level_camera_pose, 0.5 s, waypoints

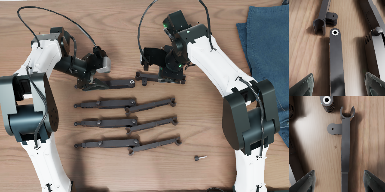R 39 823 374, -36 93 2, 9 2 100, 52. L -144 841 362, 73 68 -5, 3 -11 -99, 59. Camera 907, -2 94 34, 100 2 0
R510706343464593502509502600052 L464710341573568495503489401059

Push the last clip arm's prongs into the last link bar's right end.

R509708346467594504511500599052 L460711340581558502504499400059
